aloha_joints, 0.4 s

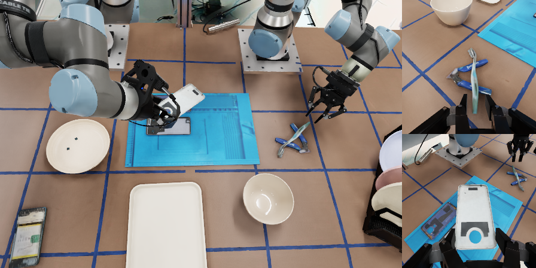R joints 97 -75 94 -86 -59 -131, 451 -51 212, -41 49 -77, 76 64 0, 69. L joints -32 -86 -146 -51 54 112, 384 447 70, 39 -45 -80, -76 -65 -1, 33. Camera 853 -12 814, -48 7 -88, 4 100 7
[-0.551, -1.502, -2.542, -0.896, 0.949, 1.955, 0.37, 1.687, -1.301, 1.642, -1.500, -1.024, -2.281, 0.78]

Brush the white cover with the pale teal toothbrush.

[-0.573, -1.578, -2.566, -0.781, 0.944, 1.929, 0.38, 1.687, -1.302, 1.643, -1.496, -1.024, -2.281, 0.32]
